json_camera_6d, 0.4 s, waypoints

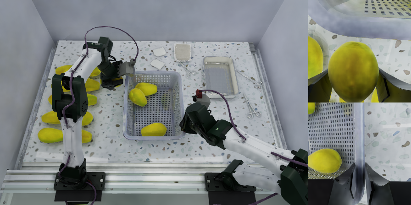R 125 88 942, -26 -23 94, 94 15 30, 14. L -203 -99 1075, 30 39 87, 5 91 -42, 64. Camera 962, 0 -49 -87
{"right": {"position": [0.125, 0.088, 0.942], "rotation": [0.211, -0.962, -0.176, 0.943, 0.152, 0.297], "gripper": 0.014}, "left": {"position": [-0.203, -0.099, 1.075], "rotation": [0.952, -0.173, -0.252, 0.054, 0.906, -0.419], "gripper": 0.064}}

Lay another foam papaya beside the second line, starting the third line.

{"right": {"position": [0.125, 0.088, 0.942], "rotation": [0.211, -0.961, -0.177, 0.943, 0.152, 0.295], "gripper": 0.000}, "left": {"position": [-0.208, -0.093, 1.099], "rotation": [0.947, -0.177, -0.270, 0.055, 0.913, -0.404], "gripper": 0.036}}
